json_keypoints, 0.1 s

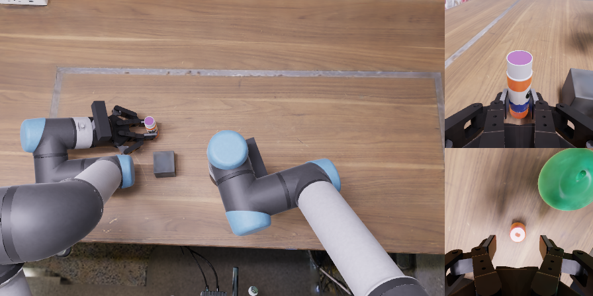R 437 42 68, 0 0 -100, -94 -34 0, 55. L 581 244 40, 24 -83 -50, -96 -28 0, 25. Camera 158 49 1246, 30 0 -95, 2 -100 0
{"right": {"points": [436.4, 41.9, 188.3, 471.7, 54.8, 68.3, 401.5, 29.2, 68.2]}, "left": {"points": [551.8, 343.3, 100.5, 559.1, 237.3, 40.3, 602.2, 249.8, 40.2]}}

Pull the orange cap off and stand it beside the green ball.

{"right": {"points": [436.3, 41.9, 183.3, 469.5, 54.0, 63.4, 404.0, 30.1, 63.2]}, "left": {"points": [551.8, 343.4, 100.4, 571.1, 240.8, 40.4, 590.3, 246.4, 40.4]}}
